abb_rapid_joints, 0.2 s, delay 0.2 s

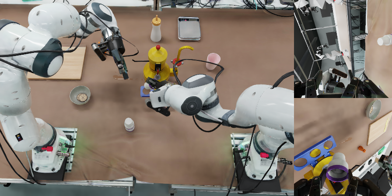R joints -9 -26 77 -143 -46 170 -38, 238 5 247, 62 36 -70, 18 80 57, 50. L joints -56 22 31 -112 -61 58 -113, 232 135 325, -93 -33 -14, 19 -13 -97, 60. Camera -285 17 1158, 44 2 -90, 3 -100 -1
T_ROB_R: MoveAbsJ [-8.9,-26.2,77.3,-143.5,-46.5,170.1,-37.9], vmax, fine, tool0;
T_ROB_R: g_MoveTo 49.9;
T_ROB_L: MoveAbsJ [-55.9,21.7,31.3,-111.7,-61.0,58.3,-113.3], vmax, fine, tool0;
T_ROB_L: g_MoveTo 60.0;

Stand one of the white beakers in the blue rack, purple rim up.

T_ROB_R: MoveAbsJ [-3.3,-5.4,70.3,-137.5,-46.0,156.1,-68.9], vmax, fine, tool0;
T_ROB_R: g_MoveTo 10.2;
T_ROB_L: MoveAbsJ [-55.7,21.7,31.3,-111.5,-60.9,58.1,-113.1], vmax, fine, tool0;
